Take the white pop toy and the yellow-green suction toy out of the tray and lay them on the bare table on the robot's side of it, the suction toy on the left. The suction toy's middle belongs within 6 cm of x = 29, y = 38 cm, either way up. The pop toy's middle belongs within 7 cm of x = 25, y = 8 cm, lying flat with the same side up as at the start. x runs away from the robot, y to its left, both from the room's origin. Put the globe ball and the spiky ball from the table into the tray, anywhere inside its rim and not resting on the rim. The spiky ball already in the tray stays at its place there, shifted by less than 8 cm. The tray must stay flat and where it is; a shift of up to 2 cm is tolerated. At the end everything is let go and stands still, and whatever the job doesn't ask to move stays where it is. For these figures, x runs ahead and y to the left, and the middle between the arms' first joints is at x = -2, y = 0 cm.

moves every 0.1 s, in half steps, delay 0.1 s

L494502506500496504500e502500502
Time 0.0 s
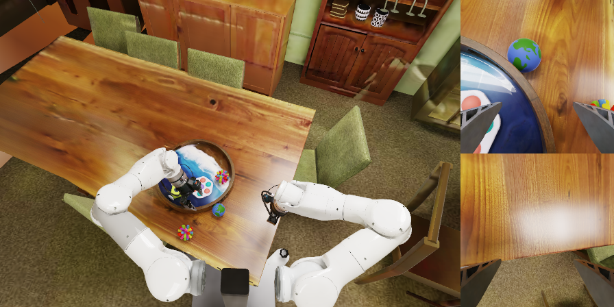C558 R554801361496598517548487587082e616689311 L465807375541588475473486405082e410702330

L482508527501484512500e504498504
L461514552503470522500e508494508
L440518570506458530500e513490509
L420516577508450536500e513488509
L404508578510448539500e515488511
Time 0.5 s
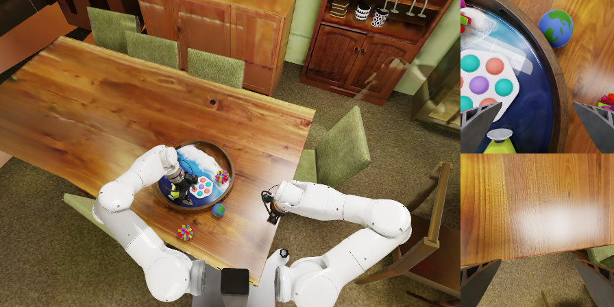C558 R554801361496598517548487587082e616689311 L455810386530595486500486401082e411701331

L400500568508452540500e515488511
L405494556508458536500e515490511
L422490541508466530500e510492507
L449492521505480518500e506494504
L483496509502492506500e502498502
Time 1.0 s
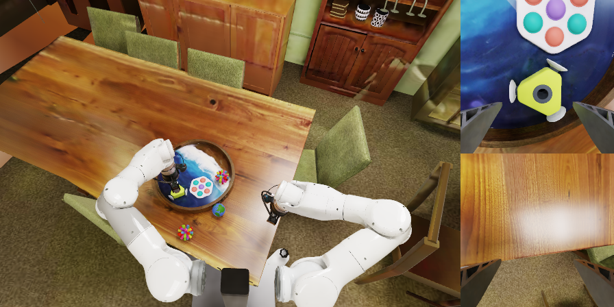C558 R554801361496598517548487587082e616689311 L432810400502600500539499408082e415699333

L496498502
hold
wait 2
L506508498500502500500
L514518495500504500500
L514526493
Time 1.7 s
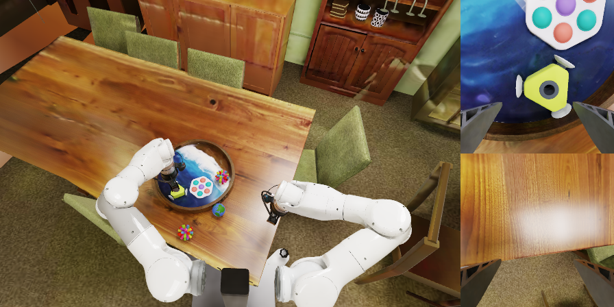C558 R554801361496598517548487587082e616689311 L431810401500600501541501409082e415699334

L510526495
L504528498
L502528500
L502528500
L502526500
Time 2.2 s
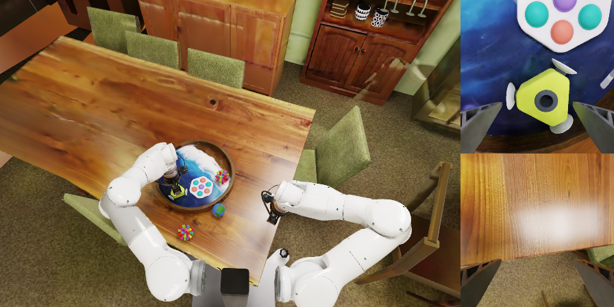C558 R554801361496598517548487587082e616689311 L433817400500600500540500408082e416702335

L502526500
L500528500
L500524500
L500518500
L502516502
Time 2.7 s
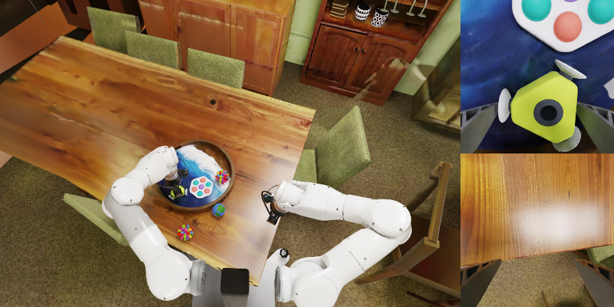C558 R554801361496598517548487587082e616689311 L433823400500600500540500408082e417705337

L502516500
L502510500500502500460
L500504500500502500460
L500502500500500500460
L500502500500500500460
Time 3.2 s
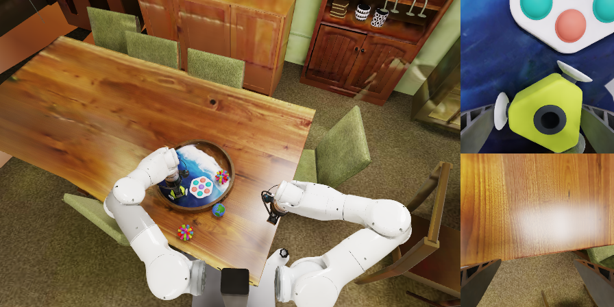C558 R554801361496598517548487587082e616689311 L433825400500600500539500408075e417706337

L500500500500500500460
L500490498
L500478498
L498468500
L498468502
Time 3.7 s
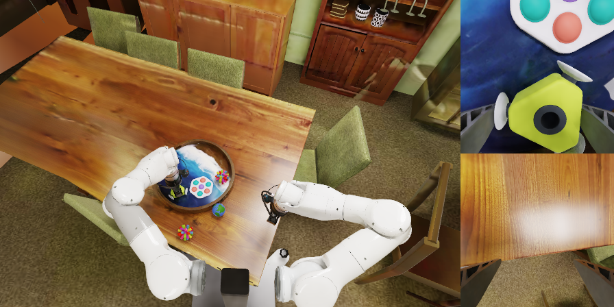C558 R554801361496598517548487587082e616689311 L433823400500600500539500408075e417705337

L498470500
L500470500
L500470500
L500470500
L498476500
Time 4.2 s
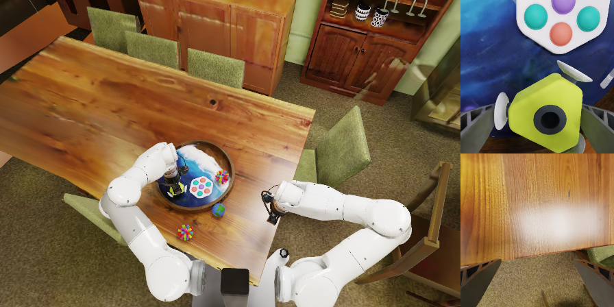C558 R554801361496598517548487587082e616689311 L433815400500600500539500408075e416701335

L498488500
L498496498
hold
hold
hold
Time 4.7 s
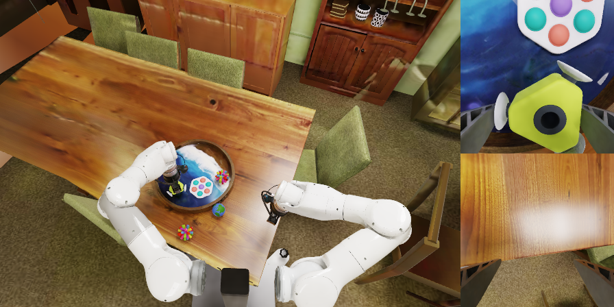C558 R554801361496598517548487587082e616689311 L433813400500600500539500408075e414700333

L484496493500500502490e494494492
L446490467498498508490e472484470
L408486433499496510490e446478439
L402492400498494508490e429480410
L425506376498496504490e426492394
L472520371498500496490e432510394
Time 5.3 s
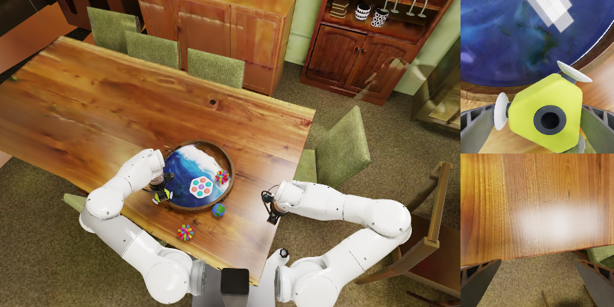C558 R554801361496598517548487587082e616689311 L416810386494600500542503409075e405697321

L515528385497504490490e444528405
L541528413499506488490e462534428
L541518447501504490490e477526455
L521508481e491512483
L504502496
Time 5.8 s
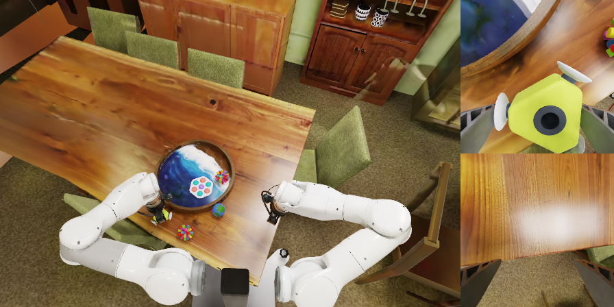C558 R554801361496598517548487587082e616689311 L419816364500600500540500408075e393701302

hold
hold
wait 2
L502510500
L500520500
L500524500
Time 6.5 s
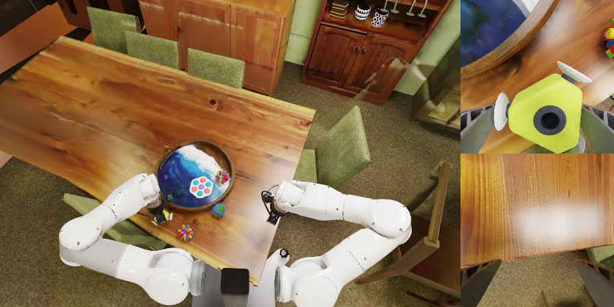C558 R554801361496598517548487587082e616689311 L419817364500600500540500408075e393702302

L500524502
L500524502
L500526502
L500522502
L500518502
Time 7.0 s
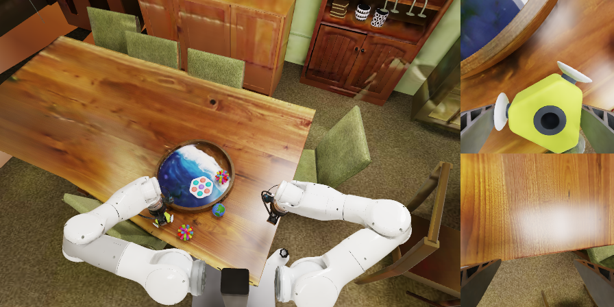C558 R554801361496598517548487587082e616689311 L419823364500600500540500408075e394703305

L500516502
L500516502
L500514502e507496516
L500514502
L498510498498502502514
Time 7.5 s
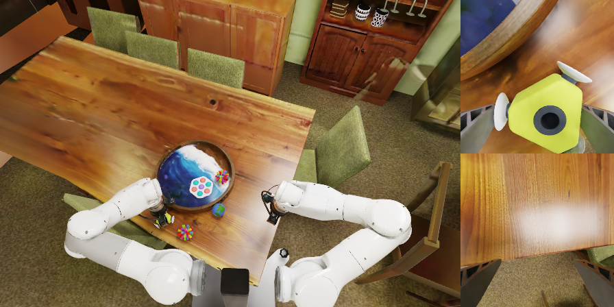C558 R554801361496598517548487587082e616689311 L419827364500600501540500408075e395703308

L498504498498500500507
L500500502500500500506
hold
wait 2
L500488500
L500476500
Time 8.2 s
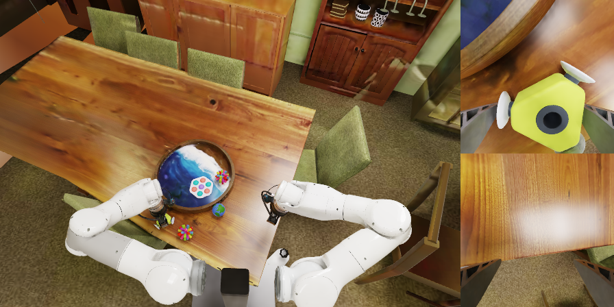C558 R554801361496598517548487587082e616689311 L419827364500600499539500408081e396702309

L500470502
L500472500
L500476500
L500474500
L500472498
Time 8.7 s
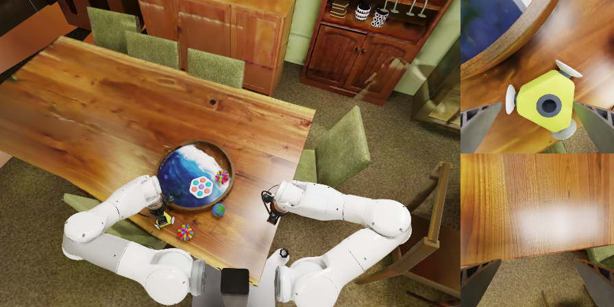C558 R554801361496598517548487587082e616689311 L419821364500600500539500408081e395701306

L500470500
L500476498
L500488500
hold
hold
